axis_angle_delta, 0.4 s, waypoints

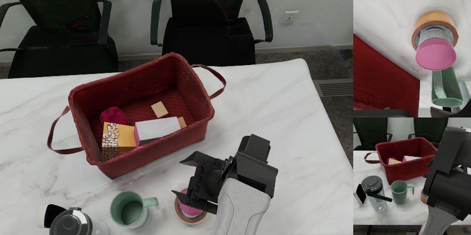R 304 -15 173, 25 43 -87, -95 27 -13, 67. Camera 148 -12 765, 47 1 -88, 0 -100 -1

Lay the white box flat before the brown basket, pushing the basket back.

position: 7.0 5.0 4.0; rotation: -0.89 -0.14 0.42 34.3; gripper: 6.7
